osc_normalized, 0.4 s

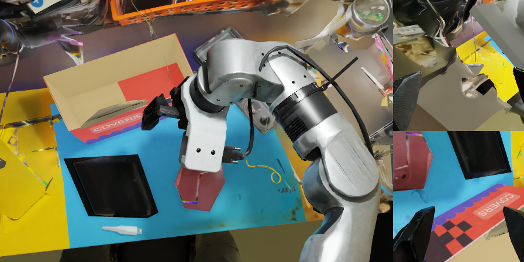R 264 -26 107, -25 38 -89, 8 93 37, 66. L 160 354 254, 70 -40 -59, -47 -88 4, 82. Camera 134 6 846, 17 -9 -98, 0 -100 9

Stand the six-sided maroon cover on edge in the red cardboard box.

[-0.044, -0.054, -0.077, -0.037, -0.151, 0.247, -0.62, 0.000, 0.000, 0.000, 0.000, 0.000, 0.000, -1.00]
